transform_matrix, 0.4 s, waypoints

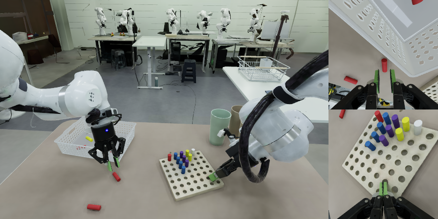R 399 -169 31, 4 65 -76, 79 -49 -38, 0. L 413 197 51, -23 -21 -95, 67 -75 0, 24. Camera -87 -11 565, 88 4 -48, 5 -100 1
right matrix: 0.615 0.788 0.040 0.399 0.581 -0.487 0.652 -0.169 0.533 -0.377 -0.757 0.031; gripper: 0.000
left matrix: 0.710 0.666 -0.230 0.413 0.633 -0.746 -0.208 0.197 -0.310 0.002 -0.951 0.051; gripper: 0.024

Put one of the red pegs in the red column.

left matrix: 0.702 0.665 -0.254 0.408 0.625 -0.746 -0.228 0.193 -0.341 0.002 -0.940 0.043
